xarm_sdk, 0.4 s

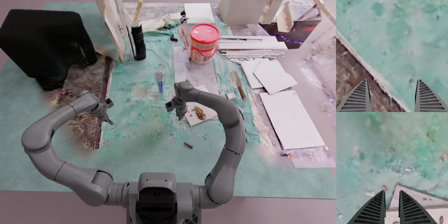R 544 -93 67, 1 0 -100, 93 37 1, 28. L 506 400 92, 25 7 -97, -65 -73 -22, 99. Camera -88 -44 1187, 52 2 -86, 3 -100 -1
right.set_servo_cartesian([544.2, -93.0, 67.3, 179.5, -0.1, 111.8])
right.set_gripper_position(199)
left.set_servo_cartesian([506.2, 400.4, 91.9, -166.9, -7.7, -43.4])
left.set_gripper_position(699)

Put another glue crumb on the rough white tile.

right.set_servo_cartesian([524.2, -41.7, 58.9, 179.7, 0.3, 125.6])
right.set_gripper_position(187)
left.set_servo_cartesian([506.1, 400.5, 91.9, -166.9, -7.8, -43.4])
left.set_gripper_position(710)
